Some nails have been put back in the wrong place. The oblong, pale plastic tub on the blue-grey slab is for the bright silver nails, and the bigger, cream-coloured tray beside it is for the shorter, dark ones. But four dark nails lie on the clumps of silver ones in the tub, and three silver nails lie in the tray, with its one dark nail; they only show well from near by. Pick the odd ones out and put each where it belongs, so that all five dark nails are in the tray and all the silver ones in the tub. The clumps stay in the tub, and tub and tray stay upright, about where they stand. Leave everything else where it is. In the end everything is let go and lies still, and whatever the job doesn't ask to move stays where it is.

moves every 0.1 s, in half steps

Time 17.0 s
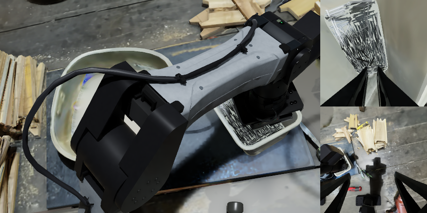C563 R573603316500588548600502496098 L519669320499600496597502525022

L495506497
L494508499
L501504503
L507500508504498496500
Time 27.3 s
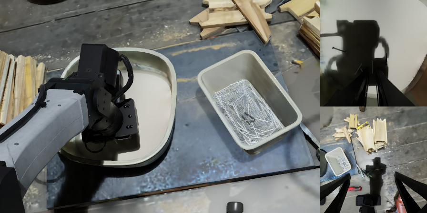C563 R573603316500588548600502496098 L450673324496598520599501513018

L500502504
L500502504
hold
hold
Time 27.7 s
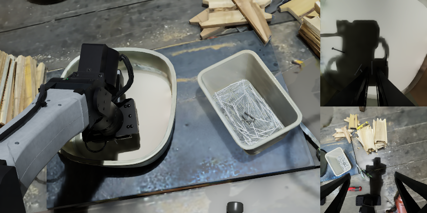C563 R573603316500588548600502496098 L450673324496598520599501513018

hold
hold
hold
L500500500500500500482
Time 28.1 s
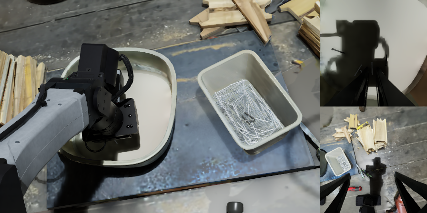C563 R573603316500588548600502496098 L450674324497598520599501513012

L500500500500500500482
L500500500500500500495
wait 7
L500488500498496499498
L500476500497494501498
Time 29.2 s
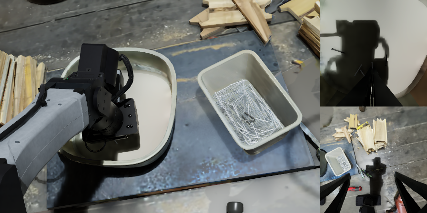C563 R573603316500588548600502496098 L450674324496598520599501513002

L502436501496482500498
L503400504496472500498
L526368506496460498498
L544354498494452499498
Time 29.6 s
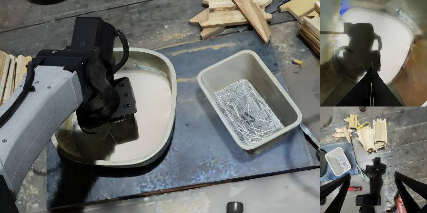C563 R573603316500588548600502496098 L451662327496598519597499522002

L585382491489446499498
L609418488482440500498
L625470487477436502498
L628496491476432503498
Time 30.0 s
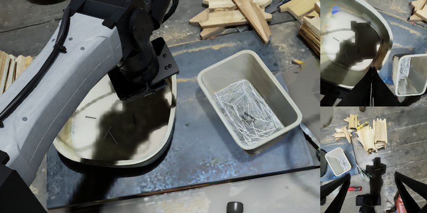C563 R573603316500588548600502496098 L474646332497599515590497543002

L627500497483430503498
L628496504487430503498
L626512508490430502498
L622534508490432502498
